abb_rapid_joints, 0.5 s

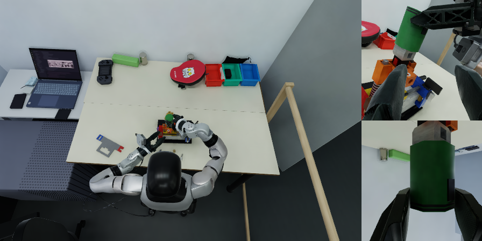R joints -63 -39 23 -14 -82 -68 34, 337 12 232, 60 62 -50, -72 69 0, 40. L joints -5 67 -44 -36 -70 -24 -4, 260 53 192, 69 -70 17, -70 -58 41, 48. Camera -155 -40 1126, 48 0 -88, 3 -100 2
T_ROB_R: MoveAbsJ [-62.7,-38.9,23.3,-14.3,-82.2,-67.9,33.6], vmax, fine, tool0;
T_ROB_R: g_MoveTo 39.9;
T_ROB_L: MoveAbsJ [-4.8,66.8,-44.4,-36.5,-69.9,-23.6,-4.3], vmax, fine, tool0;
T_ROB_L: g_MoveTo 48.0;

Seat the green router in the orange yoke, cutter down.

T_ROB_R: MoveAbsJ [-59.6,-38.6,24.1,-15.9,-86.9,-66.6,30.6], vmax, fine, tool0;
T_ROB_R: g_MoveTo 0.0;
T_ROB_L: g_MoveTo 48.1;
